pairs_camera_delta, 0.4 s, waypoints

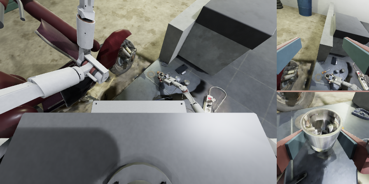R 247 -171 1029, -40 -45 80, 87 -46 18, 59. L 59 -494 392, 57 -48 67, 81 44 -37, 78. Base. Camera 947, 0 -37 -93

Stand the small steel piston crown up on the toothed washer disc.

R: position x=-43 y=+21 z=-15 rotation rx=-4.9 ry=-1.3 rz=-16.7 grip=-41 | L: position x=+0 y=+0 z=+0 rotation rx=+0.0 ry=-0.1 rz=+0.0 | base forward=+0 left=+0 turn_left=+0.0
